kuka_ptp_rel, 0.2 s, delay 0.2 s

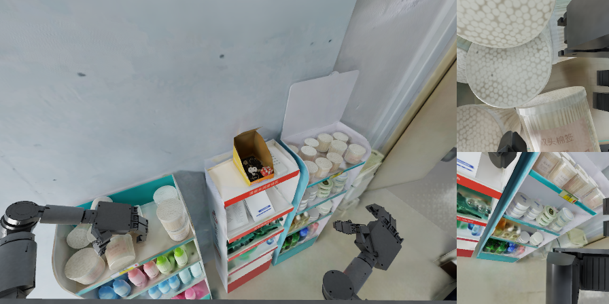R joints -107 90 -131 86 70 97 134, 422 -455 109, 72 16 -67, -17 98 5, 124, tips -60 -28 152, -102 -169 146, -78 -190 142, -6 -90 64. L joints -92 -73 -121 85 -66 -101 -80, 374 394 73, -28 45 -85, 67 -54 -51, 102, tips -59 59 143, -83 173 130, -63 201 127, -11 105 32. Torso joints 386. Base. Camera 55 0 778, 75 0 -66, 0 -100 0

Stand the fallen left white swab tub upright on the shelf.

L: PTP_REL {A1 0.12, A2 0.00, A3 0.00, A4 -0.63, A5 0.00, A6 0.16, A7 0.67}
L: GRIP(91.4)
L: SET_thumb({thumb_x 0.5, thumb_y 5.1, thumb_z -2.2})
L: SET_index({index_x 4.4, index_y -7.9, index_z 0.3})
L: SET_middle({middle_x 4.5, middle_y -7.9, middle_z 1.8})
